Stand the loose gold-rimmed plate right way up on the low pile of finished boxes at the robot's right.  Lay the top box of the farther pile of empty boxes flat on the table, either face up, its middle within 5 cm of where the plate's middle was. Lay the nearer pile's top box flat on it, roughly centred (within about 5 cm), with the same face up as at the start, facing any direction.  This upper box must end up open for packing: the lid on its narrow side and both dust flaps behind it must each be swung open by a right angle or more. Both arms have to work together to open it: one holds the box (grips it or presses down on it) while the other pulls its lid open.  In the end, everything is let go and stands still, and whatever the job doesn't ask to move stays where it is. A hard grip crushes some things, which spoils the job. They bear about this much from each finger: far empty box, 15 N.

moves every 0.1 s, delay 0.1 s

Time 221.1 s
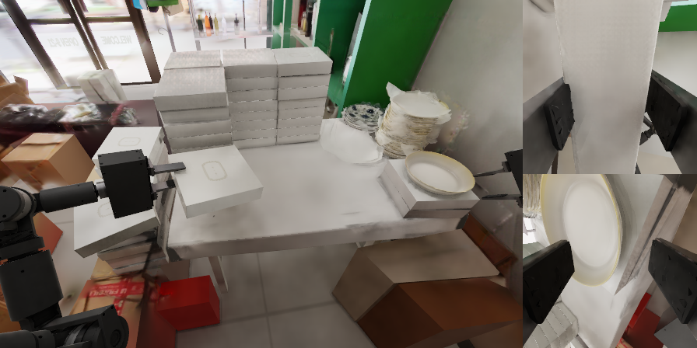C544 R649613355479578559527562427054e642601270 L452602358582522553519403511043e413622266 E500544

L551515510499496497500e511509480
L552510504501497497500e511508480
L550504499502497496500e511507481
L546499496502498495500e511505483
L539495494503499495500e509504486
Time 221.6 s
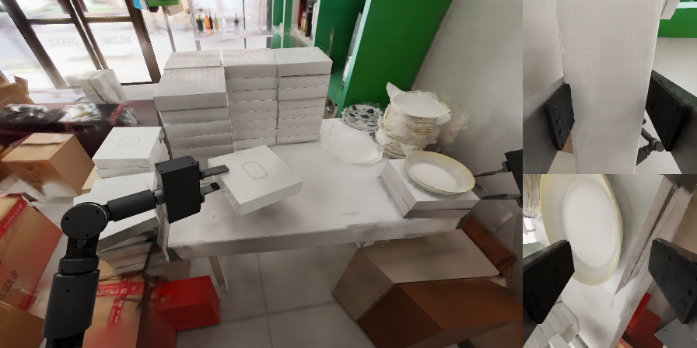C544 R649613355479578559527562427054e642601270 L478608361579517558512402512043e419626257 E500544

L529494493503499496500e507503489
L517496495e504501493
L506498498e502500498
hold
hold
